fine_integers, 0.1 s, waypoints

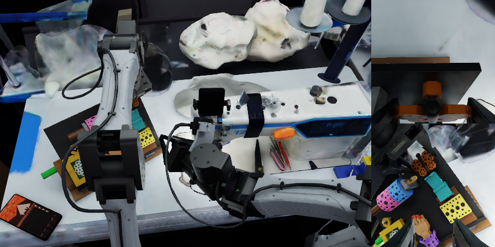R 303 97 198, 85 47 -24, 24 -74 -63, 35. L 464 196 182, 29 14 -95, 44 -90 0, 59. Camera -95 109 820, 58 -7 -81, -13 -99 0
30250,9722,19773,-20271,1954,-13123,3548,46354,19613,18236,-29490,-6910,-4890,5851

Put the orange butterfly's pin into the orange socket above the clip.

30244,9725,19735,-20213,2018,-13181,3630,46969,19933,17745,-29398,-7053,-4778,4530
